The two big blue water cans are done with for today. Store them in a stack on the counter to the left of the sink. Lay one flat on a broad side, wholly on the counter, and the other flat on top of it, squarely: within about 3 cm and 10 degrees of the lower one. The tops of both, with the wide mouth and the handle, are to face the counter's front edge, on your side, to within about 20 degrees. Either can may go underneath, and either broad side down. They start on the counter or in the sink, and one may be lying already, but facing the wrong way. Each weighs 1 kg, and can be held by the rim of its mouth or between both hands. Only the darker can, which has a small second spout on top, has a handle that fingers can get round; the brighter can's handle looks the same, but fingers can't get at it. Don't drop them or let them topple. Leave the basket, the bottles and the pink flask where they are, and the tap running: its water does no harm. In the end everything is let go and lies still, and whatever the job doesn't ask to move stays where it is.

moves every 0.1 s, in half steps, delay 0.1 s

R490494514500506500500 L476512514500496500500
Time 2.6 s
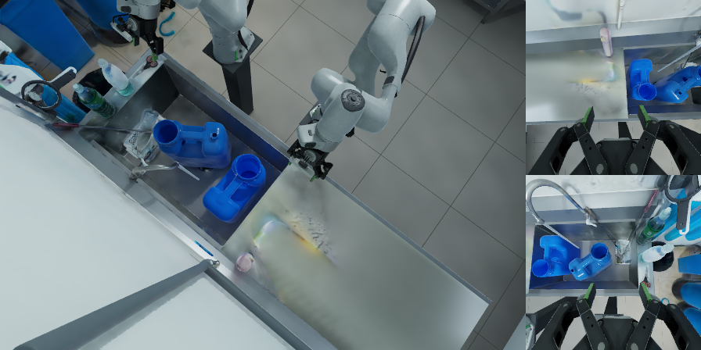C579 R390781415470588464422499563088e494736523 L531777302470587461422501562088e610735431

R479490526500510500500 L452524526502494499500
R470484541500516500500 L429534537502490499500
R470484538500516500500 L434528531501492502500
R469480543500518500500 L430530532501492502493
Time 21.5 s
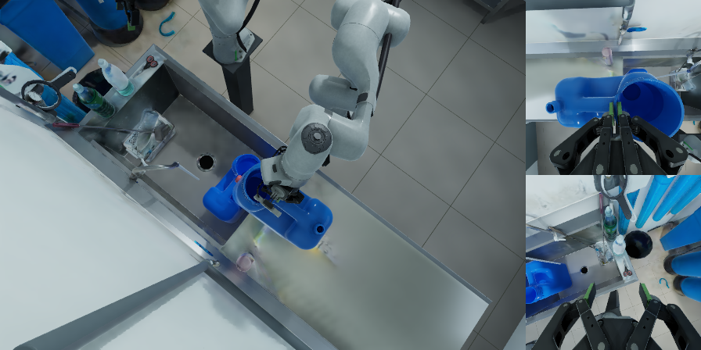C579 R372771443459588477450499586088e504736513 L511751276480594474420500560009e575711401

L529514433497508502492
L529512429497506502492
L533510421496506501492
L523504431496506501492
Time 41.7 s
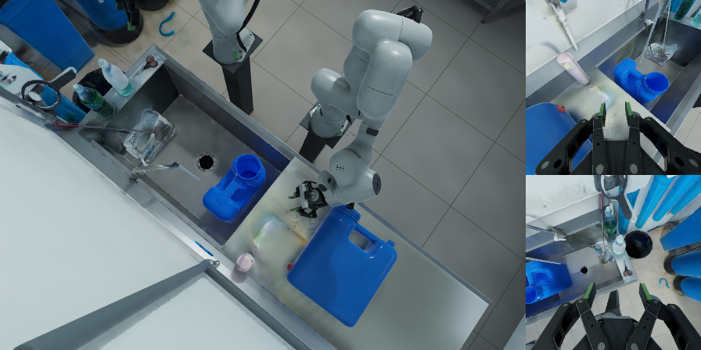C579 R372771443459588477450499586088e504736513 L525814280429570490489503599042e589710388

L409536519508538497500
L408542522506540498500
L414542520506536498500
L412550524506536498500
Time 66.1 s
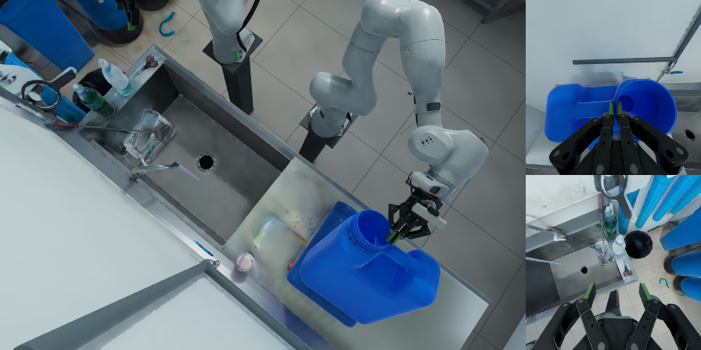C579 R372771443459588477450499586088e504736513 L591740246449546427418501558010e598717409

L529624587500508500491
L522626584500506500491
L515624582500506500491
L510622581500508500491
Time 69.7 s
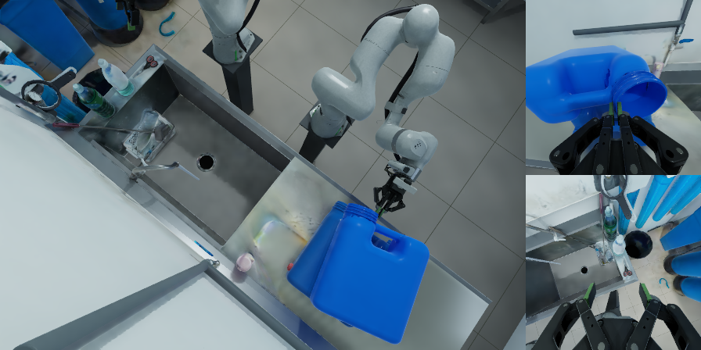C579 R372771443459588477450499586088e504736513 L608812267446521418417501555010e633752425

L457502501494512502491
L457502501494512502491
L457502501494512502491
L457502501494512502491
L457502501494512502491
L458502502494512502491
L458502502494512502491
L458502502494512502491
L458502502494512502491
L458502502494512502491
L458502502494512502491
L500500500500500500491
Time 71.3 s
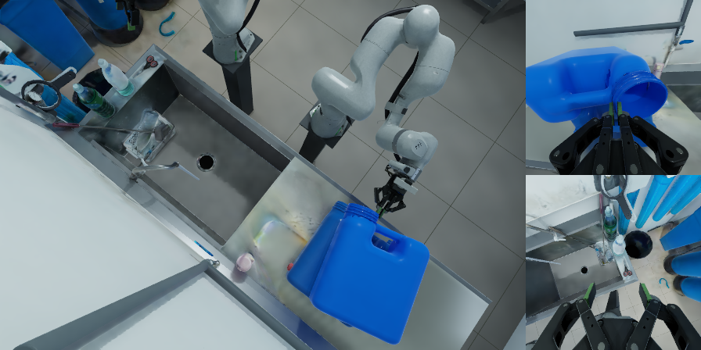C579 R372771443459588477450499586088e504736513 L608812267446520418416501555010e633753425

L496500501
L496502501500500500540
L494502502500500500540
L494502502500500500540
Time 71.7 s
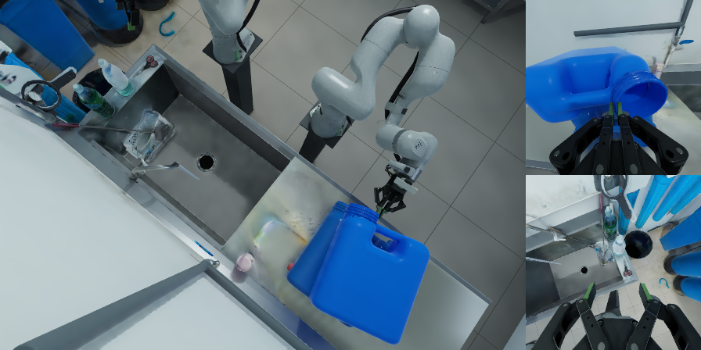C579 R372771443459588477450499586088e504736513 L608812267447520418416501555015e633753425

L491498501499502498533
L488494501499504498520
L488494501499504498507
L491494501
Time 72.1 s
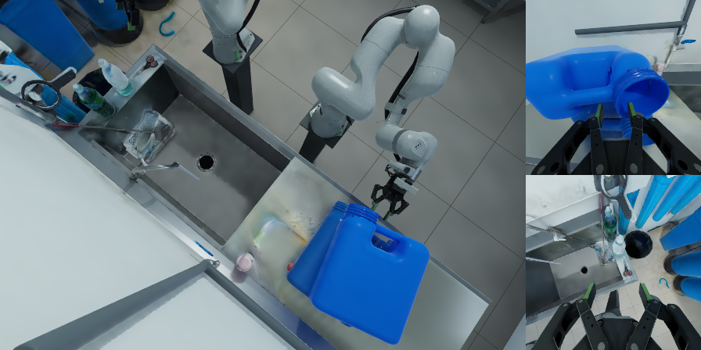C579 R372771443459588477450499586088e504736513 L609813267447520418416500554053e633753425

L492494503
L495494503
L497496502
L499496503
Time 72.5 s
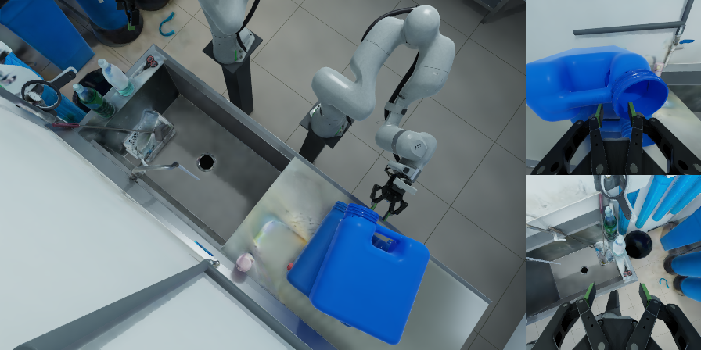C579 R372771443459588477450499586088e504736513 L608813267446520418416501555053e634753425

hold
hold
L516494530
L529490555
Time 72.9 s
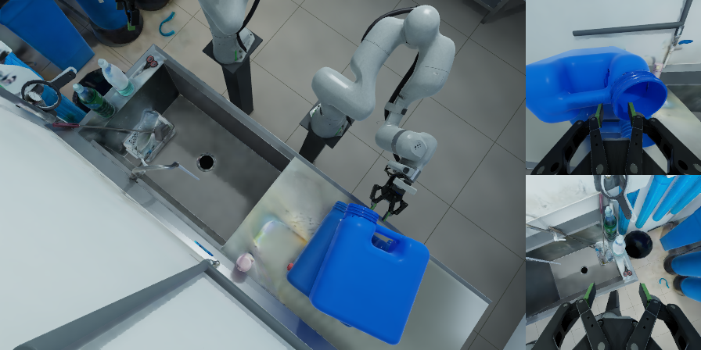C579 R372771443459588477450499586088e504736513 L607812267446520418417501555053e634753424

L530492554
L550500543515496507500
L563506524527494515500
L575508496539494521500
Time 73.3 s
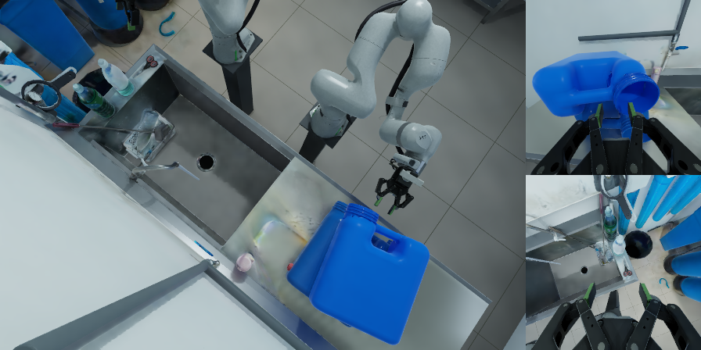C579 R372771443459588477450499586088e504736513 L613808273447517417416498554053e626750430

L588508476546494524500
L595508461549494525500
L596510453550494523500
L596510448550494523500
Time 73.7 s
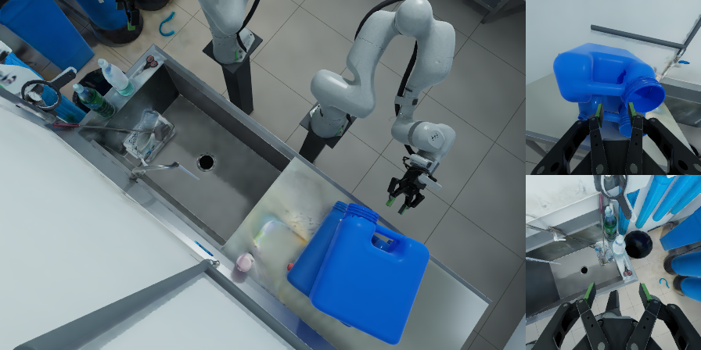C579 R372771443459588477450499586088e504736513 L622807273447521418415477548053e623743427

L598512449549492525500
L604510450547492526500
L606506453545490527500
L608504452544490525500
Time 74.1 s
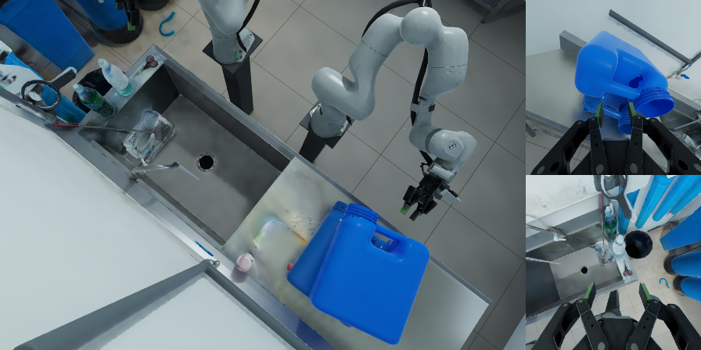C579 R372771443459588477450499586088e504736513 L636807266446532422420451535053e624733411

L608500452544490525500
L604500450546492524500
L601500449546492524500e536506404
L597500443544492525500e542520410
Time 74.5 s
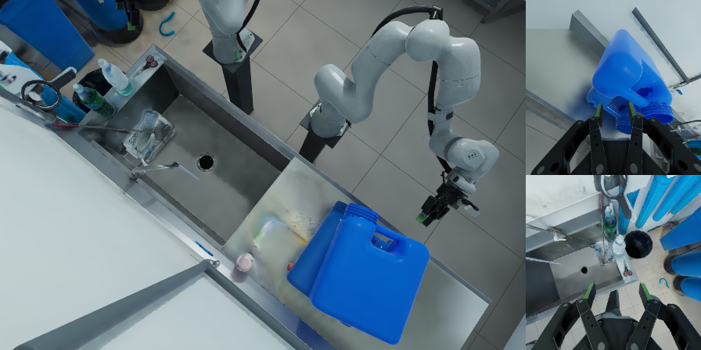C579 R372771443459588477450499586088e504736513 L649807259444539427429432519053e627729397

L591500439543490526500
L587504432541490528500
L584508427539490529500
L579510421538490530500
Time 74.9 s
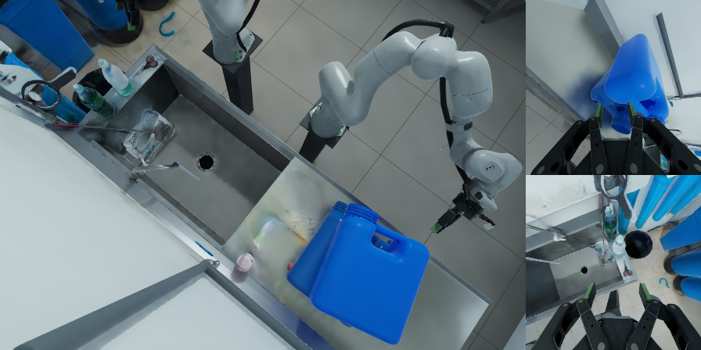C579 R372771443459588477450499586088e504736513 L659808253442546433438421500053e632731386

L577514415536490531500
L560518405534490532500
L547522396533490533500
L536522412523492526500
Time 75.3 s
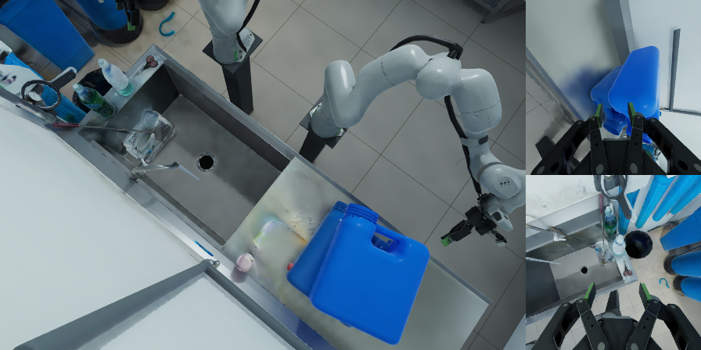C579 R372771443459588477450499586088e504736513 L666808241438551441452415476053e637738372

L514522412518494519500
L497518415516496516500
L483514412516496516500e519564433
L489510432511498509500e515552448
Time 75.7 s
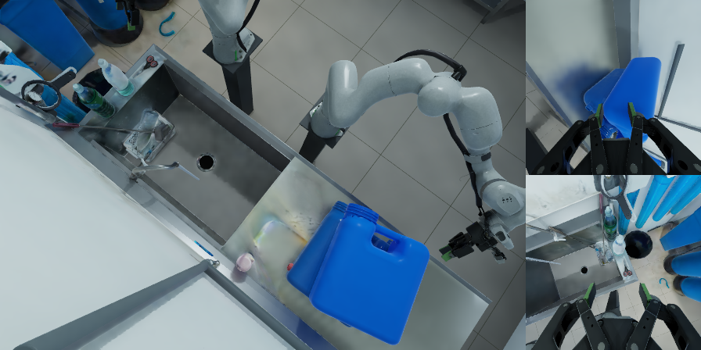C579 R372771443459588477450499586088e504736513 L665811229434550444464413465053e641746361

L484508431510496508500
L480508429509496506500
L471508420510496508500
L481508430506496505500
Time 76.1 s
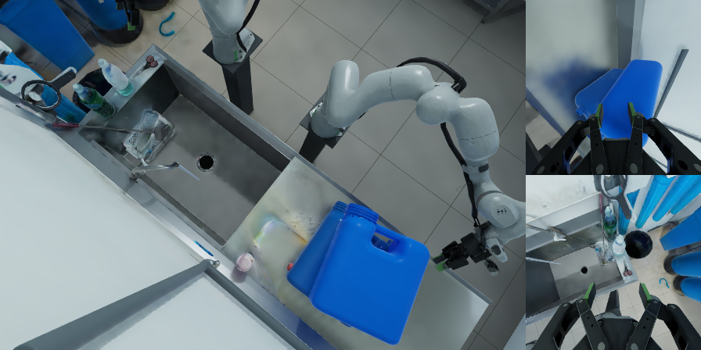C579 R372771443459588477450499586088e504736513 L659811222432550447468414460053e641750356

L480510422507494503500
L477514418508494504500
L473516412511494505500
L485516425507494503500
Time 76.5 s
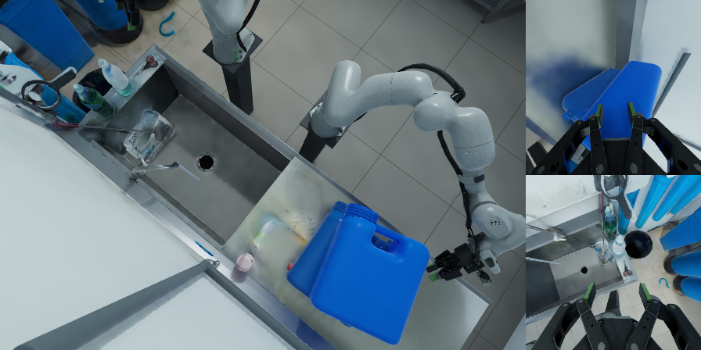C579 R372771443459588477450499586088e504736513 L651811212429549449474415455053e640752349

L483516419506494501500e493554441
L482516415504494499500
L483512417503494501500
L481508413
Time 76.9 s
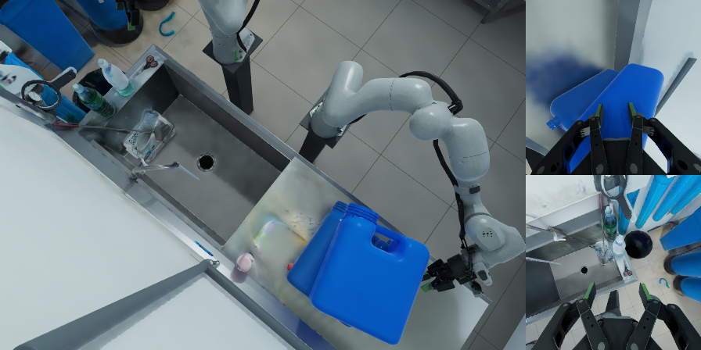C579 R372771443459588477450499586088e504736513 L644813204429550451476417450053e638756342

L482506415
L489508420500496500500
L500508437
L506508445
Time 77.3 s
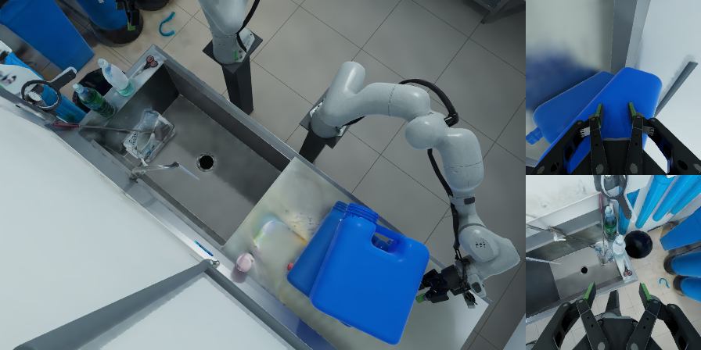C579 R372771443459588477450499586088e504736513 L638813195428550451477417449053e636760336

L509510453
L508510458
L505508462
L502508464
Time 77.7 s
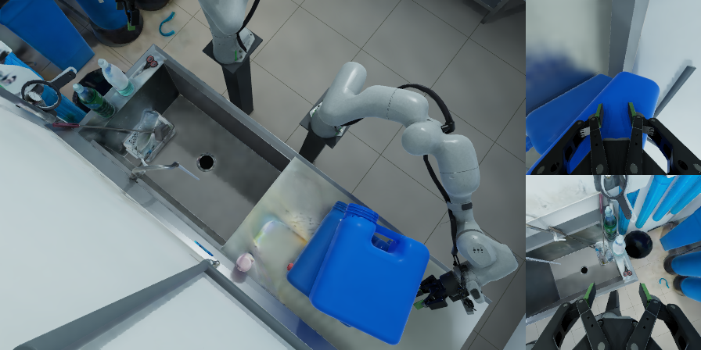C579 R372771443459588477450499586088e504736513 L637813190428549450479417449053e634764331

L503508466
L503508466
L503508466
L505508472
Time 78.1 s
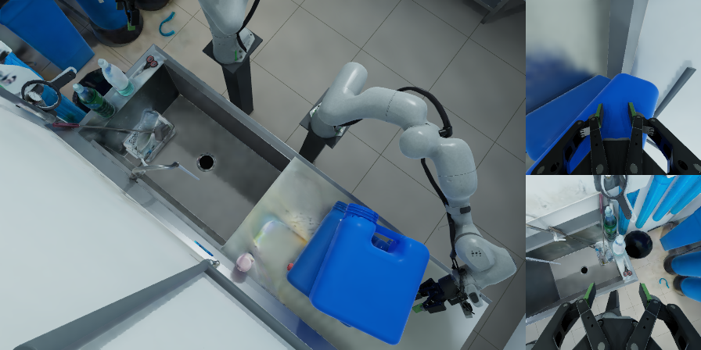C579 R372771443459588477450499586088e504736513 L635813187428549450479417449053e633766329

L508508477
L510508483
L513508486
L513508486
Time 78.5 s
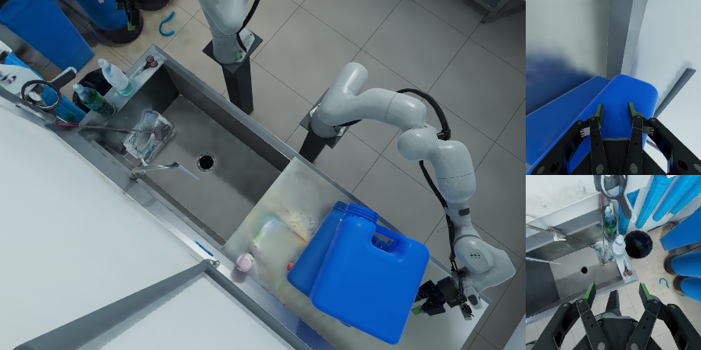C579 R372771443459588477450499586088e504736513 L635813185428549450479417449053e632767327

L511508488
L511504485
L513498486
L513492491
